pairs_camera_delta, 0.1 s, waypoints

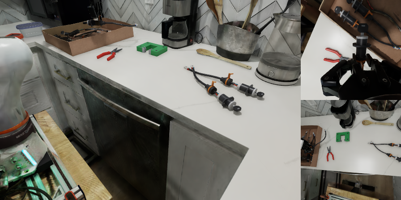R -275 -417 1019, 4 81 58, 15 -58 80, 31. Camera 392, -2 -81 -58

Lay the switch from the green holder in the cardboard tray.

position x=-12 y=-20 z=+12 rotation rx=-0.7 ry=-15.8 rz=-11.5 grip=-31
